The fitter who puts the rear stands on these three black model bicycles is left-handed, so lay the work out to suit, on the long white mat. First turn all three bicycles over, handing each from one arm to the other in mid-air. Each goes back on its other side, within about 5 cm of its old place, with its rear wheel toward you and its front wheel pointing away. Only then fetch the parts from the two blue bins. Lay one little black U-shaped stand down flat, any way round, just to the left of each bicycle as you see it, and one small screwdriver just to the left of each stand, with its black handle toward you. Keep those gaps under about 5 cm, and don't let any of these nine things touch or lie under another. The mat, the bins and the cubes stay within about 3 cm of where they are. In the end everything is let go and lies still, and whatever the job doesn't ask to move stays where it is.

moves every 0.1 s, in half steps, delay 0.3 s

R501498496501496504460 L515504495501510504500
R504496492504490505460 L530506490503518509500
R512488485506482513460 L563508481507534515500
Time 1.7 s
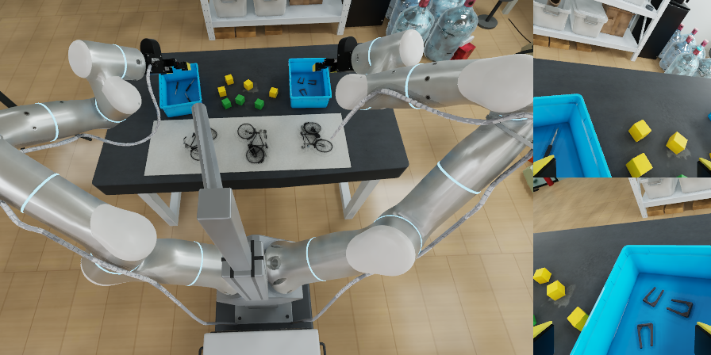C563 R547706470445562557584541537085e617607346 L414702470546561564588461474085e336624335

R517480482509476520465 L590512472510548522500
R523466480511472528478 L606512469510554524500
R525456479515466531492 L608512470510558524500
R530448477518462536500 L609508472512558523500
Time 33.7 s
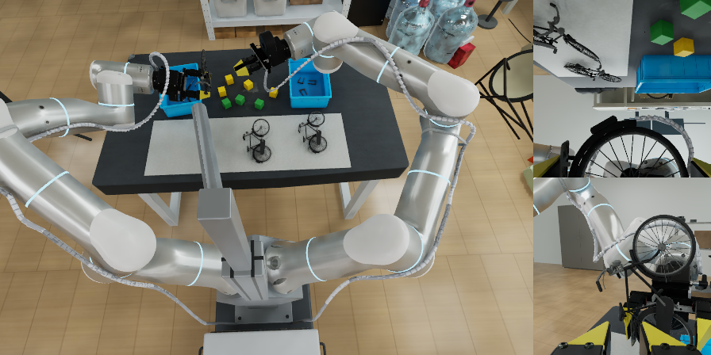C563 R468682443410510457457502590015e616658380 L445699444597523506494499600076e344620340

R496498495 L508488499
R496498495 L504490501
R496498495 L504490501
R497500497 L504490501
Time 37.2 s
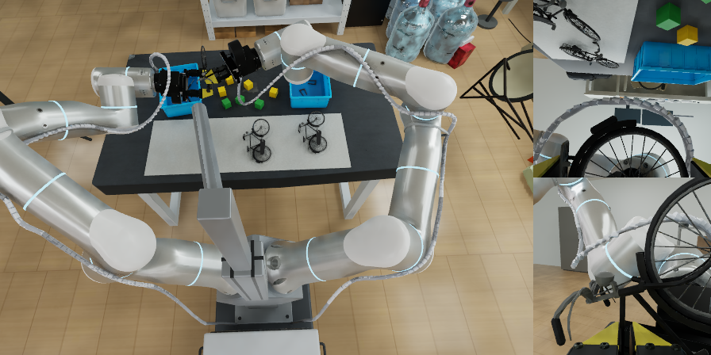C563 R444681432410509457457500590003e604657385 L447696443598519509490504599077e344619338

hold
hold
L481498500
L463494498
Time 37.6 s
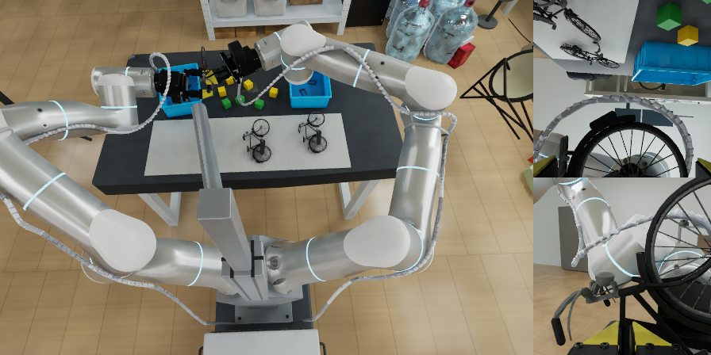C563 R444682432410509457457500590003e604657385 L448696443598519509490504599083e344619338

R496506501496508495498 L428498505506506511500
R491516499490516489498 L401504514513514521500
R480534484479526475498 L410522539522520533500
R470544472470536466498 L427540552525526544500
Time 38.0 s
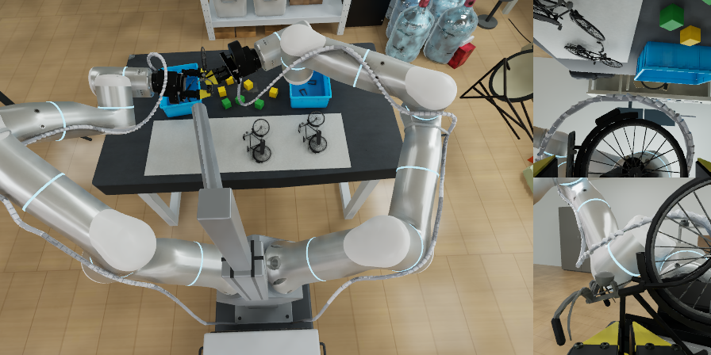C563 R444682432410509458458501591003e604656385 L444695442598520506493504600083e343619337

R463552458470540462498 L450544557527530548500
R459558455469540460498 L461540560529532547500
R459562453469538458498 L464540556528532545500
R461562460470540455498 L464542556529532547500
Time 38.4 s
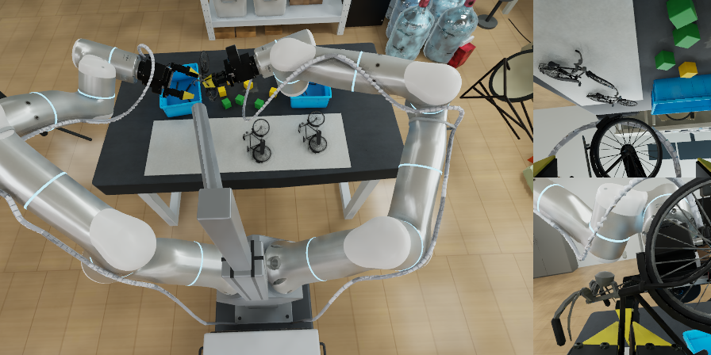C563 R440689434404519480485526595003e600645382 L431700445590543492513490599083e344620340

R463558466472540455498 L466542556529534547460
R463556472474542454498 L470538554527534548460
R463556477474542454498 L472536554527534548460
R463558479474540454498 L473536551528536545469
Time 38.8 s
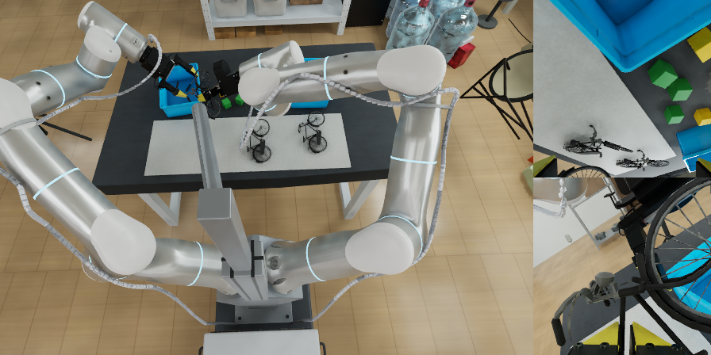C563 R434701428410543502526552581003e578621373 L424709453567572483543481588077e352622349

R463556485474542454498 L474538547526534546482
R463552491475542456498 L473540545526534546494
R464564493478538461498 L477536539525532542500
R465578497480534467498 L482530534522528539500
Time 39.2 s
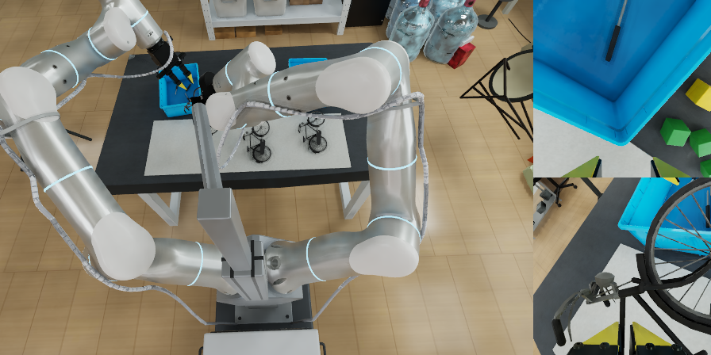C563 R427713423430570513566557550003e544604353 L418717462535593486569484570024e363621357

R476590498485524475498 L486524522513520527500
R482590502493512485498 L492516513508514518500
R491580499497504492498 L488510508505506509500
R497572497 L493504504
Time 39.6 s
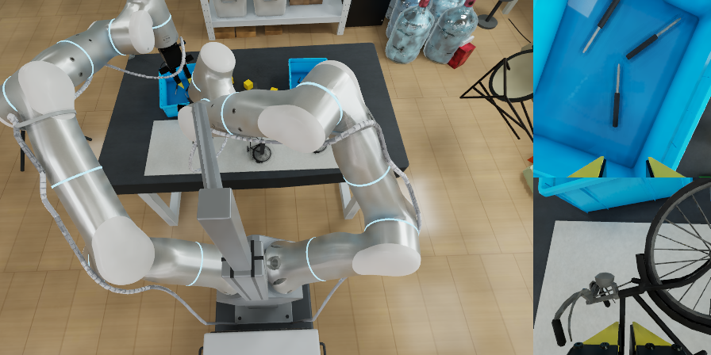C563 R422728420454588513588544517003e519607338 L413724469506600497585496552021e372619360

R499552496 L492504501
R497536492 L494504500
R494516494 L494504500
R494506494 L494504500
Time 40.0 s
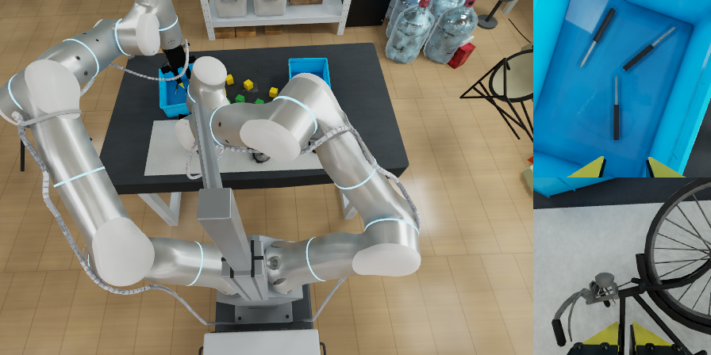C563 R421741421459590514591539513003e510615339 L413725471501600500588499548021e374619360

R494502496 L496504499
R494500496
R494500496
R494500496
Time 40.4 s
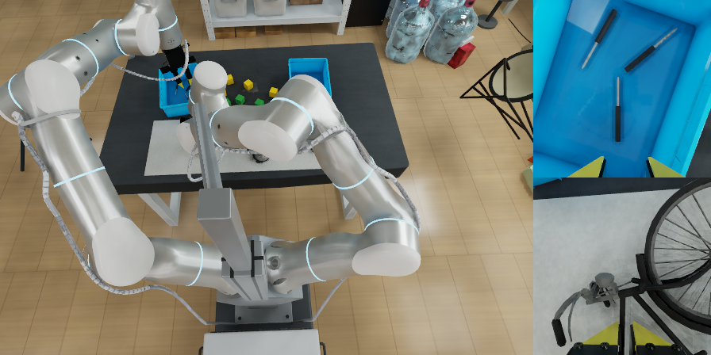C563 R421745421459590513591539513003e509617340 L412725471500600501588500548021e374619360

R496502495
R497502497
hold
hold
hold
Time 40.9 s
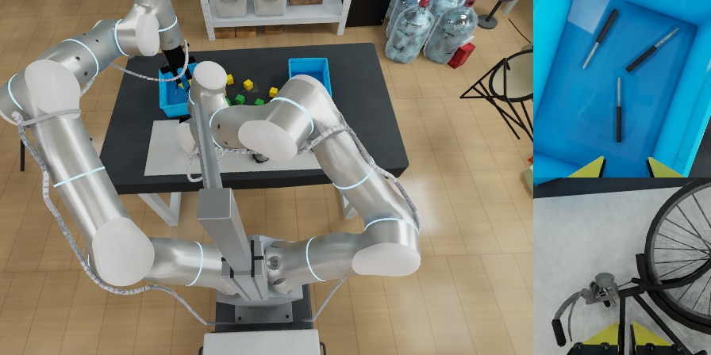C563 R421745420459590513591539514003e509617340 L412725471500600500588500548021e374619360

hold
R500500500500500500515
R500500500500500500515
R500500500500500500510
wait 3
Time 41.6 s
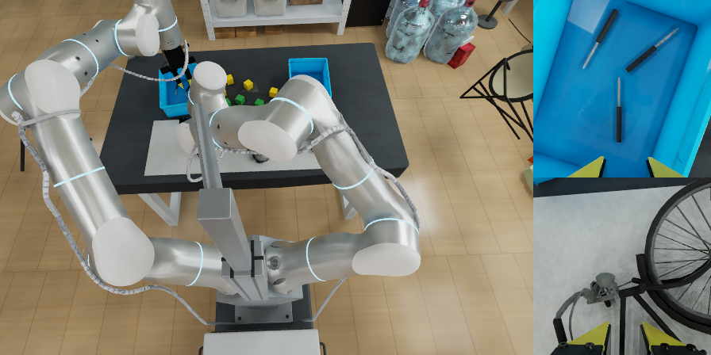C563 R420745420459590513591539514016e509617340 L412725471500600500588500548021e374619360

R509482497
R517464494
R535422492
R551390493
R580390517504490499500
R599410538505480496500
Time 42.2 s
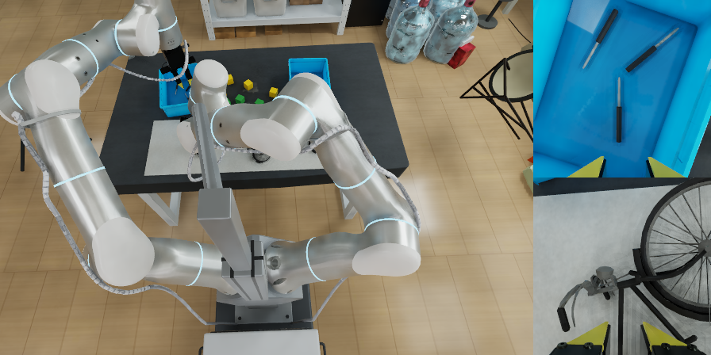C563 R423741419459591512591539513016e512613339 L412725471500600500588500548021e374619360

R618450562504478492500
R625478576503476491500
R627494582503474491500
R625498582503474491500
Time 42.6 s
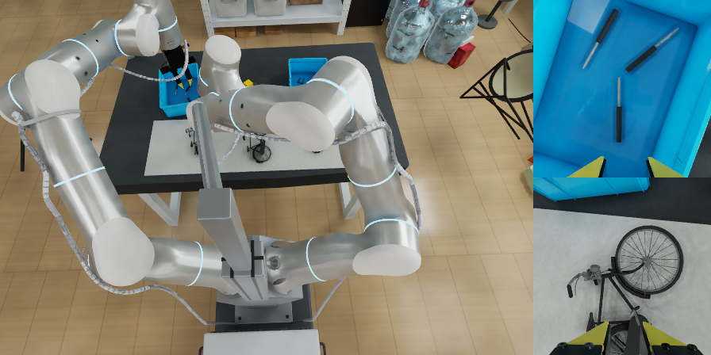C563 R435725420460591510590537523016e524602336 L412725471500600500588500548021e374619360

R623500583503474491500
R619498584503474491500
R620498586503476491526
R620498586503474491526
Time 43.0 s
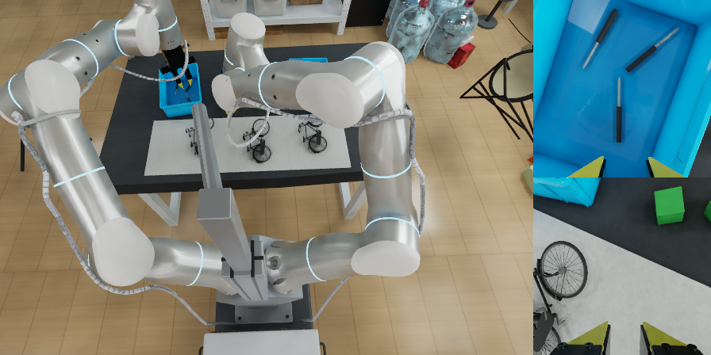C563 R461723435467594504584527547016e540600346 L412725471500600500588500548021e374619360

R621498584503474491514e566518545
R619498584503474491500
R619498582504474492500
R617498583506474492500
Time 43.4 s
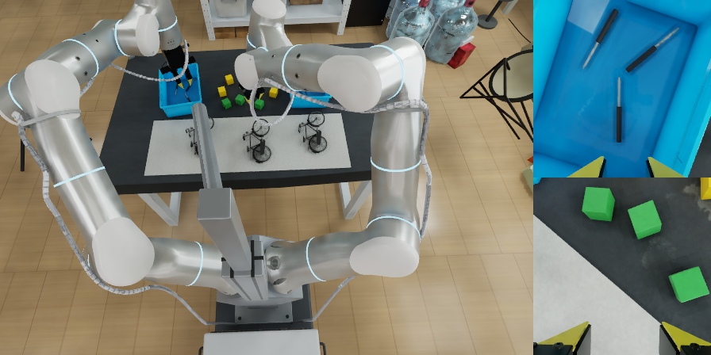C563 R483724450475597500573519566040e551603355 L412725471500600500588500548021e374619360

R620498582505474490500
R622500581505474490500
R621500584505474490500
R623500583505474490500
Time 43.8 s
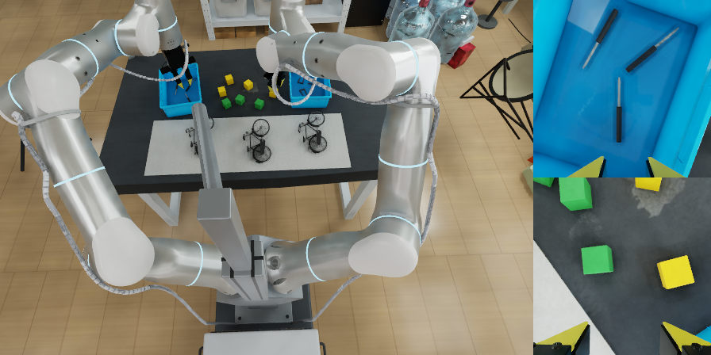C563 R506724465483598497556512582041e561607363 L412725471500600500588500548021e374619360

R623500583505474490500
R622502581504474488500
R614502575505476490500
R603504567505478490500e533538529
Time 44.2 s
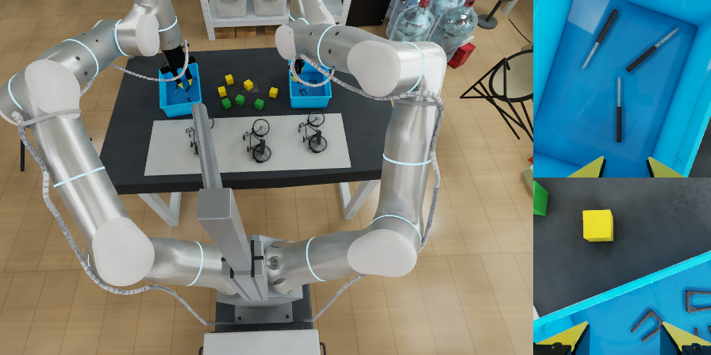C563 R528724480491600497536506593041e568613369 L412725471500600500588500548021e374619360

R575504548504486492500
R546504531501492497500
R520502516
R506500506
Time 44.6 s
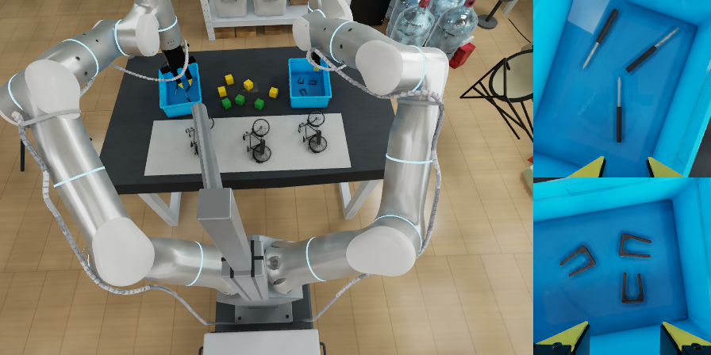C563 R549724493499600500518501598041e573619374 L412725471500600500588500548021e374619360

hold
hold
hold
R494518500 L495518504
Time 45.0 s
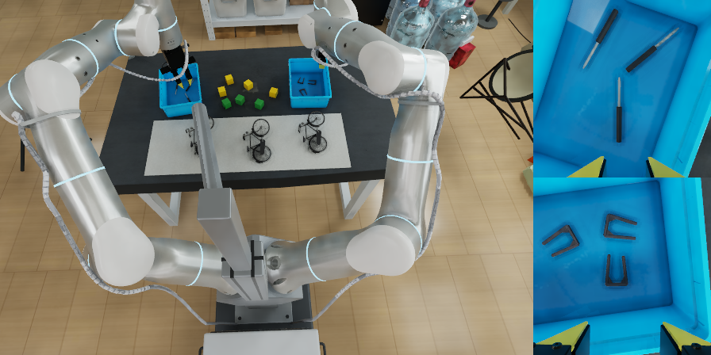C563 R553725496500600500516500599041e575622376 L412725471500600500588500548021e374619360

R485536499500496500500 L489536506
R477574495 L483574506
R474602492497494499500 L479600507
R484604489 L484604497
R494594489 L493592492
R503562495 L500562494
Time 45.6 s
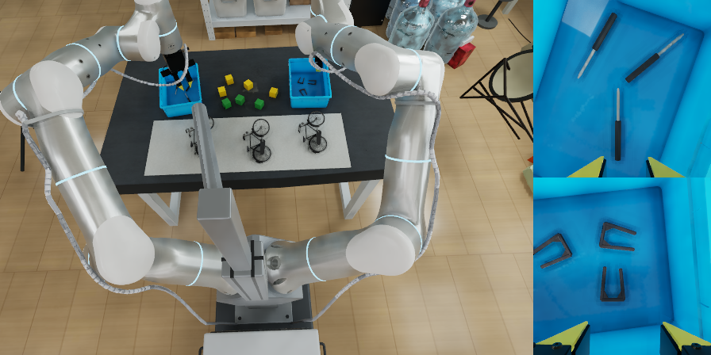C563 R550732497499600502514498599041e573625378 L410733473501600502588498548021e374622363

R505542496 L501540496
R504522499 L499522498
R504514501 L500514500
R504508501 L498508501
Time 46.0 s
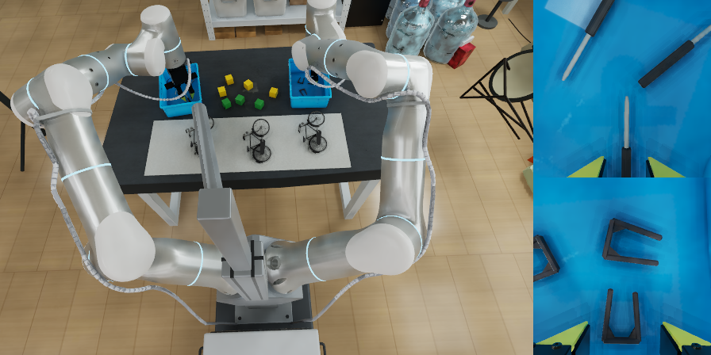C563 R548747496499600500512500599041e571631381 L409748473501600501588499548021e373628367

R504504501 L498504501
R504502501 L497504499
R504502501 L497504499
R504502501 L497504499
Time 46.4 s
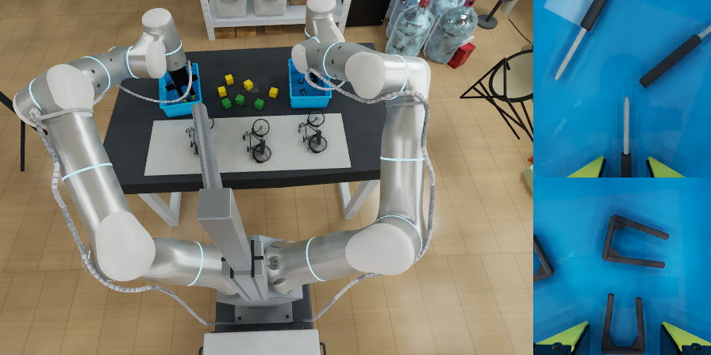C563 R548750496499600500512500599041e571632382 L409750473501600500588499548021e373629368

L497504499
L497504499
L499504498
hold
L497502499
R500500500500500500460 L497502499499500503478
R500500500500500500460 L497502499499500503478
R500500500500500500473 L502502499498500501490
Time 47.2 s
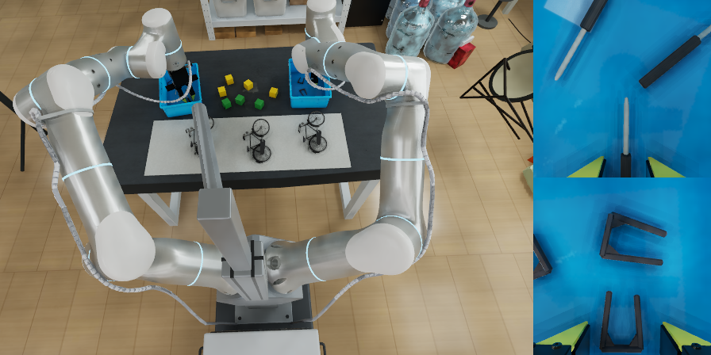C563 R548750496500600500512500599041e571632382 L409750473501600501588499548021e373629368

R500500500500500500474 L502502499500500500495
R500500500500500500474 L502502499500500500495
R500500500500500500474 L501502497500500500495
L501502496
